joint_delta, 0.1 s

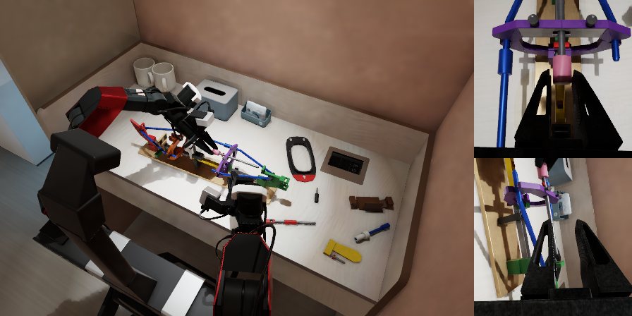R joints 26 83 -18 -51 21 -73, 271 -130 167, 67 71 -21, 39 -10 91, 18. L joints -33 127 -98 27 -43 40, 367 -1 113, 8 -77 -63, -99 -11 0, 16. Camera -192 -428 854, 57 35 -74, 52 -85 0

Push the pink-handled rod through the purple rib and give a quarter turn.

R500500500500500500501 L492508490496503490484
